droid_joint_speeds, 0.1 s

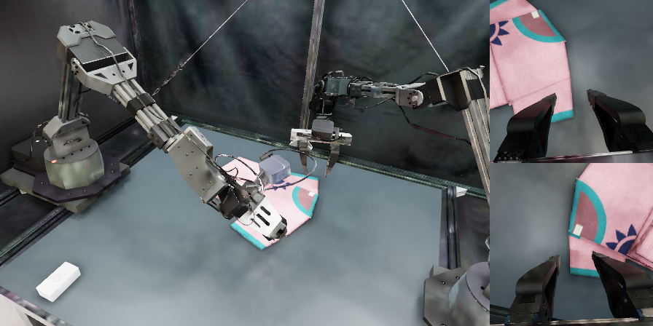R joints -41 41 -23 11 92 -147, 268 -91 52, -39 -12 -91, -26 96 -1, 45. L joints -11 33 1 54 54 -104, 36 -60 51, 57 -36 -74, -49 -87 5, 45. Camera -472 -222 588, 74 34 -57, 43 -90 2

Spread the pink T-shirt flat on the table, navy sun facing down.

[0.01, 0.02, 0.08, 0.00, -0.10, -0.01, 0.18, 0.02, 0.06, -0.01, 0.04, -0.05, -0.05, 0.19]
